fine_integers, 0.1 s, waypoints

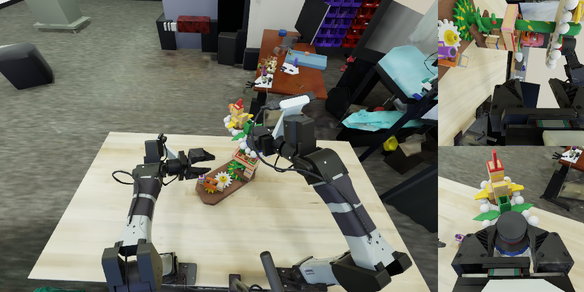R 403 -69 373, 81 30 -50, 37 -93 4, 58. L 329 118 284, 36 -90 -25, 8 -24 97, 57. Camera -58 76 865, 63 1 -78, 4 -100 2
40318,-6943,37323,-25387,-5125,-14867,5765,32946,11798,28435,18038,3359,2745,5718

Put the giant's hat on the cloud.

40014,-6967,37450,-25335,-4963,-14862,1623,32905,11814,28394,18087,3449,2746,5770
